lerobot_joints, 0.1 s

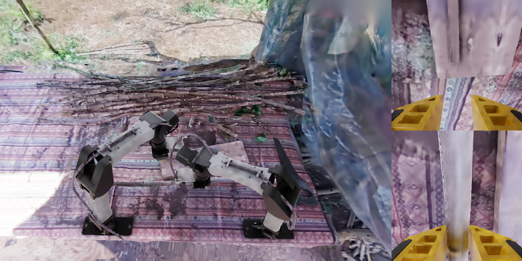R joints 59 102 78 -64 0 -36, 172 -46 85, 2 3 -100, 100 9 2, 18. L joints -36 109 91 -73 0 44, 288 125 99, -2 1 -100, -98 -19 2, 26. Camera -95 -19 957, 51 0 -86, 2 -100 1
{"right_j1.pos": 58.7, "right_j2.pos": 102.3, "right_j3.pos": 78.1, "right_j4.pos": -64.2, "right_j5.pos": 0.4, "right_j6.pos": -36.3, "right_grip.pos": 19, "left_j1.pos": -35.5, "left_j2.pos": 109.2, "left_j3.pos": 91.2, "left_j4.pos": -73.4, "left_j5.pos": 0.2, "left_j6.pos": 43.8, "left_grip.pos": 28}

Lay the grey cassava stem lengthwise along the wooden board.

{"right_j1.pos": 48.7, "right_j2.pos": 113.4, "right_j3.pos": 89.0, "right_j4.pos": -66.0, "right_j5.pos": 0.6, "right_j6.pos": -54.7, "right_grip.pos": 6, "left_j1.pos": -27.5, "left_j2.pos": 98.7, "left_j3.pos": 84.0, "left_j4.pos": -76.0, "left_j5.pos": 0.3, "left_j6.pos": 52.8, "left_grip.pos": 28}
